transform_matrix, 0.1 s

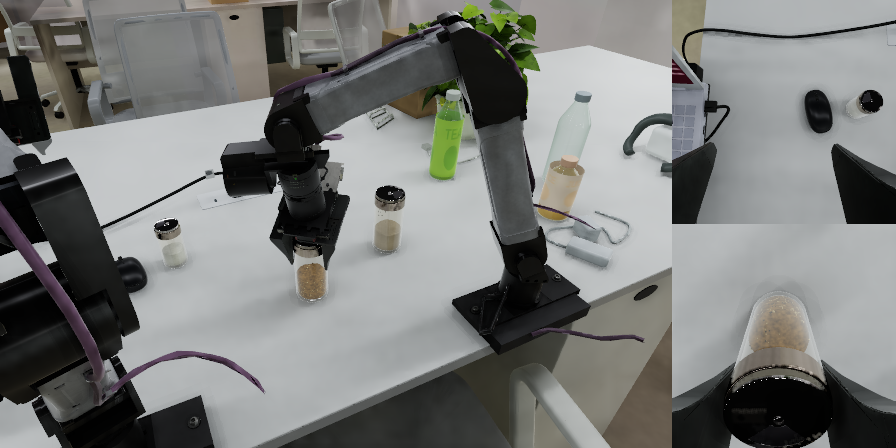R 175 -11 83, 25 -23 -94, -65 -76 1, 56. L 273 356 312, 83 1 -56, 2 -100 0, 87. Camera -368 195 560, 74 -35 -58, -43 -90 -1
right matrix: 0.722 -0.646 0.248 0.175 -0.605 -0.763 -0.228 -0.011 0.336 0.014 -0.942 0.083; gripper: 0.056
left matrix: 0.557 0.015 0.830 0.273 0.006 -1.000 0.015 0.356 0.830 -0.004 -0.557 0.312; gripper: 0.087

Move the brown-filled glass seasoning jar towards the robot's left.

right matrix: 0.721 -0.646 0.250 0.175 -0.606 -0.763 -0.224 -0.010 0.336 0.010 -0.942 0.087; gripper: 0.015
left matrix: 0.557 0.015 0.831 0.273 0.005 -1.000 0.015 0.356 0.831 -0.004 -0.557 0.312
